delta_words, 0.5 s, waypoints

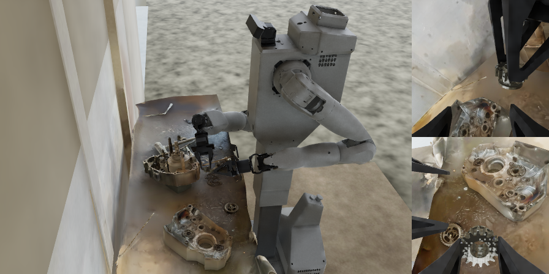R 0 1113 1396, 15 57 -81, -99 16 -7, 35. L 49 1103 1347, -98 22 -2, 14 67 73, 58. Camera 1319, 0 56 83, 100 0 0

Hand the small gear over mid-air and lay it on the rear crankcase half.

R left 10 up 15 near 17 tipnear 3 cw 4 tipright 2 close 6 L left 3 away 25 tipnear 2 open 1
